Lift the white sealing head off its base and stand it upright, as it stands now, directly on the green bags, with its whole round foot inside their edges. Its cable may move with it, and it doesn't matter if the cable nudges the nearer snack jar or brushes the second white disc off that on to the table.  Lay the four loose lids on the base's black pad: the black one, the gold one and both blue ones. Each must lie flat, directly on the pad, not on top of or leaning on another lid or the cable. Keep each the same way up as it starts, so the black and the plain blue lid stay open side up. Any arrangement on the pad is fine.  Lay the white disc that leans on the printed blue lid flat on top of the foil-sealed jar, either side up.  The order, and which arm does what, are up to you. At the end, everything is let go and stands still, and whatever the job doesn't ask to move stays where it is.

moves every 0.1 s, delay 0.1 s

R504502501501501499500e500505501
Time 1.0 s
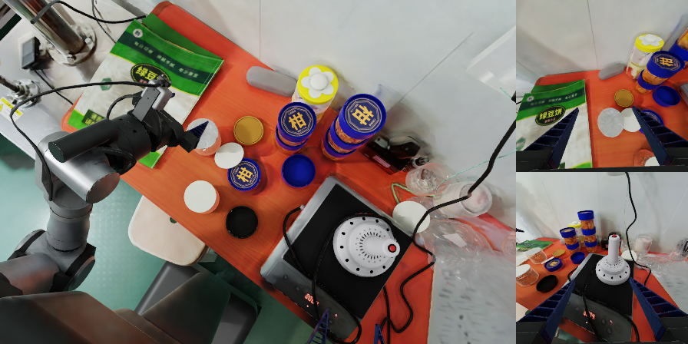C579 R549667208525529592596502473104e500604100 L461668322552558563576502435104e395662236

R515506504502504497500e499519503
R527512510504507495500e498537508
R534518517506508494500e499552515
R534523526507509496500e501560523
R529525536507508497500e504562531
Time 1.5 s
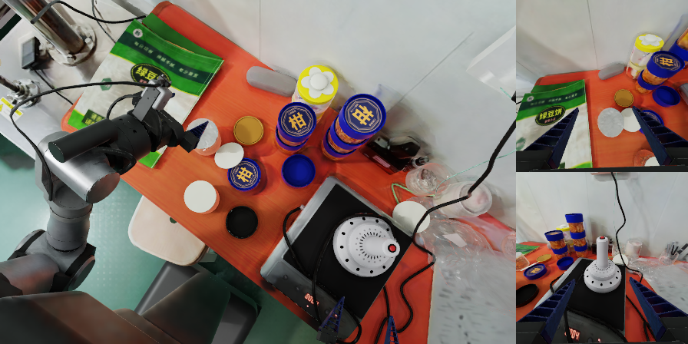C579 R560672214536520591593497463104e500618104 L461668322552558563576502435104e395662236

R520524546507506499500e506558537
R512521548506504500500e506549538
R504515543505501501500e506536533
R501509528e504521522
R501504512e502508509
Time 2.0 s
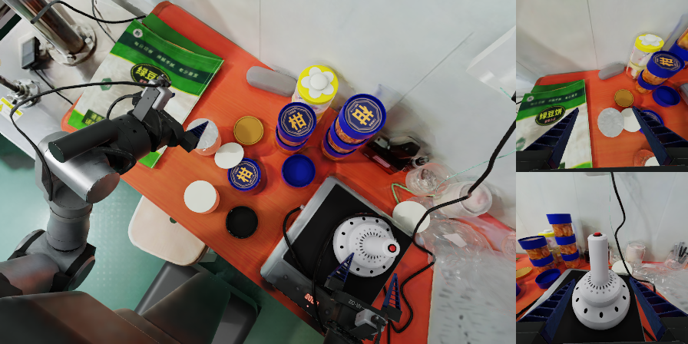C579 R568682234543510589590500456104e502643120 L461668322552558563576502435104e395662236

R501502502
hold
hold
hold
R502502506500500500469
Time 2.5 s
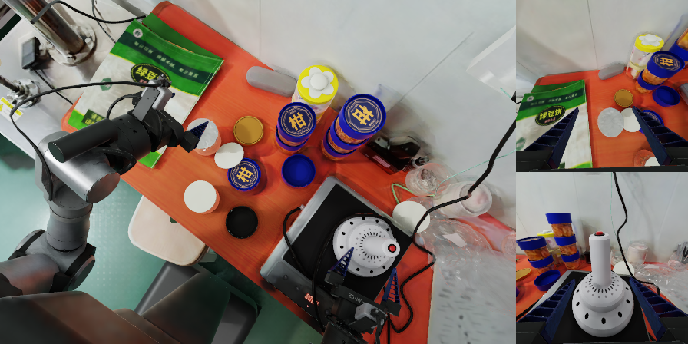C579 R568682236543510590590500456104e503645122 L461668322552558563576502435104e395662236

R504502511500500500469
R506501514500500500482
R506502514
R505501511
R505502511
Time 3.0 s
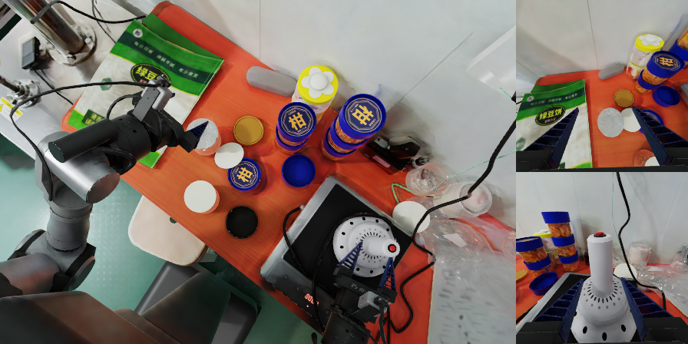C579 R570683242543510590590500456074e505647126 L461668322552558563576502435104e395662236

R506502512
R505501513
R505501512
R504502510
R503501507
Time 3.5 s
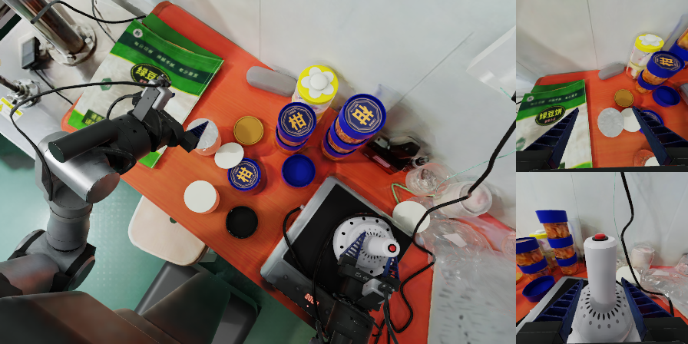C579 R573684247543510590590500456074e508650130 L461668322552558563576502435104e395662236

R501501503500500500460
R501500501500500500460
R500501501500500500460
R500500501500500500460
R500500501500500500462
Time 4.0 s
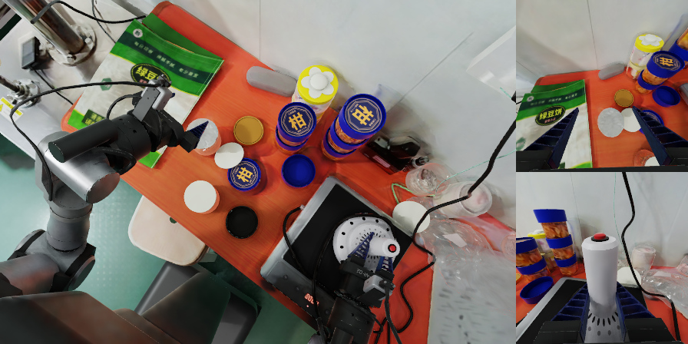C579 R574684248543510589590500456039e509650131 L461668322552558563576502435104e395662236

R500500501500500500462
R500500501500500500462
R500494499
R499488498
R499483497
R500480498
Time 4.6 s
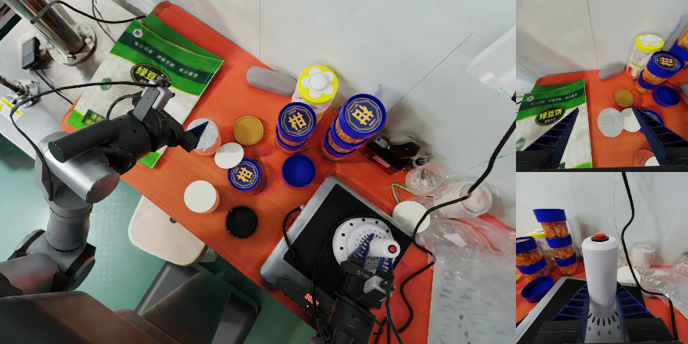C579 R573683248544512589590500456039e509649130 L461668322552558563576502435104e395662236

R500480498
R499480498
R499486499
R500492500
R500495501
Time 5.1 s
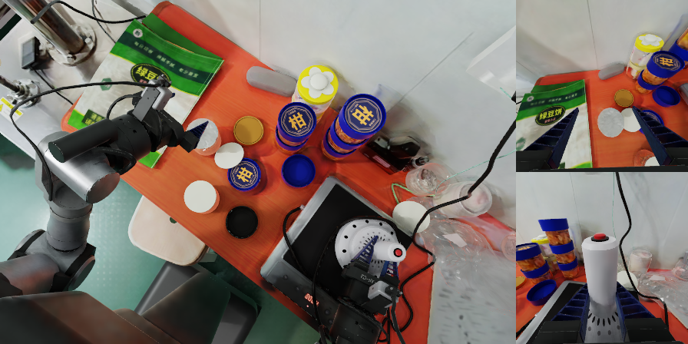C579 R573677246544512589590500456039e510647127 L461668322552558563576502435104e395662236

R500495501
R500495501
R500495501
R500495501
R500495501
R500495501
R500497500
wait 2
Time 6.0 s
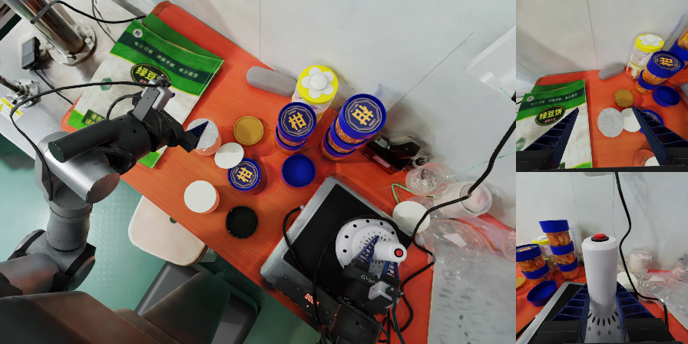C579 R573676247544511589590500456039e510647127 L461668322552558563576502435104e395662237

hold
L503499499500501500500e500500502
L511495497500505499500e500499507
L523489494500509497500e501497515
L531484491500513497500e502495522
L537479486499517497500e503493529
L539474482500520497500e504490533
L539470478501522497500e504487535
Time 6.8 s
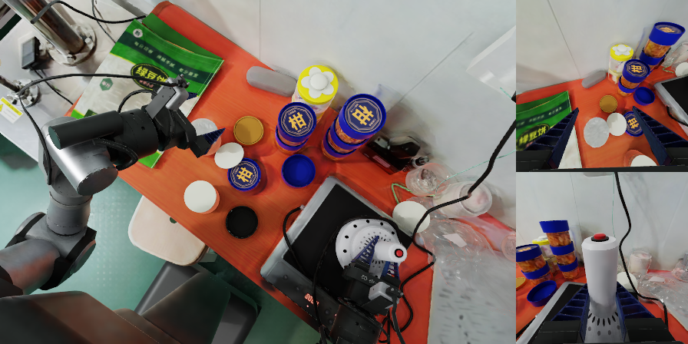C579 R573676246544511589590500456039e510647127 L475660316568556548559498419104e396659247

L537468473501523497500e504484537
L532465470501524498500e505480538
L526465468501524499500e506477538
L520464467502524500500e506475537
L513466466502523501500e506474534
